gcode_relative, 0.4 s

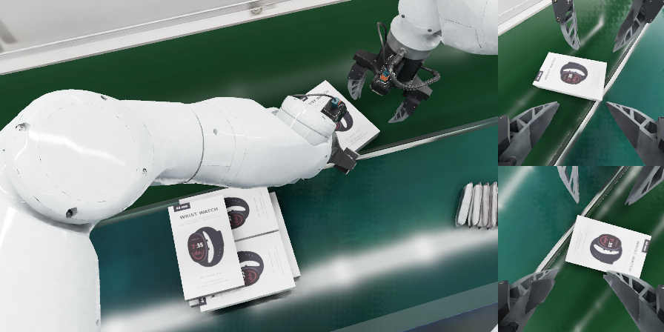R 475 -337 67, -10 15 -98, 80 60 1, 79. L 424 -214 62, 32 -45 -84, -81 -59 0, 78. Camera 96 28 787, 40 -11 -91, -27 -96 0

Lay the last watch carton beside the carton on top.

T1 G91 G1 X8.2 Y-10.3 Z-4.4 A-0.2 B0.0 C1.4 S78.8
T2 G91 G1 X5.5 Y-10.9 Z-4.7 A-0.7 B0.0 C1.5 S78.8
